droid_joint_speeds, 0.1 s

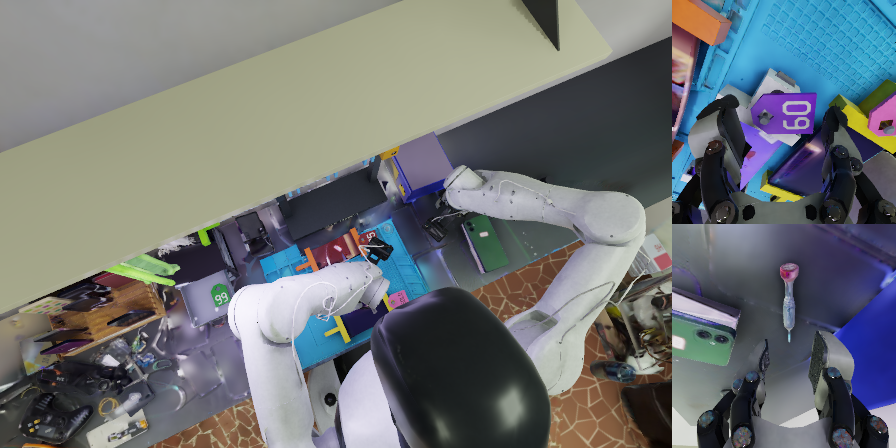R joints 37 -33 -59 -102 -58 -51 28, 386 -383 63, 5 -12 -99, 93 36 0, 40. L joints -27 -99 45 -101 -47 24 -21, 292 -57 39, 12 -16 -98, -83 -57 -1, 70. Camera 190 89 1228, 24 -11 -96, -41 -91 0

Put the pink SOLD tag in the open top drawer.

[0.00, 0.00, 0.00, 0.00, 0.00, 0.00, 0.00, 0.67, -0.20, 0.09, -0.12, -0.14, -0.06, 0.00, -0.10, 0.42]
